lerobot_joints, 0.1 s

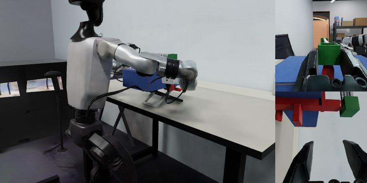R joints -15 -74 5 47 -76 -74 -73, 263 -283 182, 71 69 11, -14 -2 99, 44. L joints -47 46 -49 0 -72 -19 -44, 270 -30 228, 4 -94 35, -100 -5 -1, 28. Camera -491 -902 317, 62 75 -23, 77 -64 0
{"right_j1.pos": -15.0, "right_j2.pos": -74.1, "right_j3.pos": 5.0, "right_j4.pos": 46.7, "right_j5.pos": -75.7, "right_j6.pos": -74.1, "right_j7.pos": -73.5, "right_grip.pos": 55, "left_j1.pos": -46.5, "left_j2.pos": 45.8, "left_j3.pos": -48.8, "left_j4.pos": -0.3, "left_j5.pos": -72.1, "left_j6.pos": -19.4, "left_j7.pos": -44.3, "left_grip.pos": 35}

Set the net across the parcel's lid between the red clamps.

{"right_j1.pos": -15.0, "right_j2.pos": -74.1, "right_j3.pos": 5.0, "right_j4.pos": 46.7, "right_j5.pos": -75.7, "right_j6.pos": -74.1, "right_j7.pos": -73.5, "right_grip.pos": 56, "left_j1.pos": -44.7, "left_j2.pos": 44.0, "left_j3.pos": -49.6, "left_j4.pos": 3.1, "left_j5.pos": -70.8, "left_j6.pos": -21.3, "left_j7.pos": -46.7, "left_grip.pos": 0}
